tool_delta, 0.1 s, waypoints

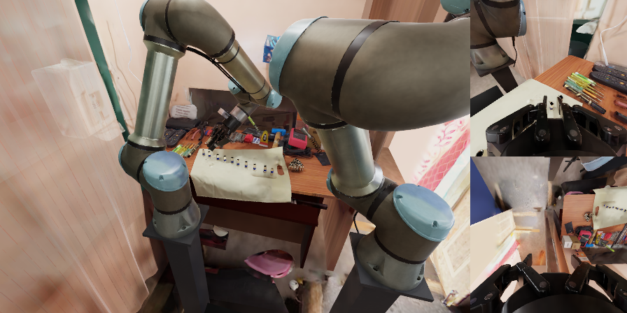R 562 168 693, 11 89 45, -97 -1 26, 88. L -114 538 883, -68 64 -36, -47 0 88, 25. Camera 600, 0 56 83, 100 1 0

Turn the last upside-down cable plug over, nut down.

L503496493500500499501
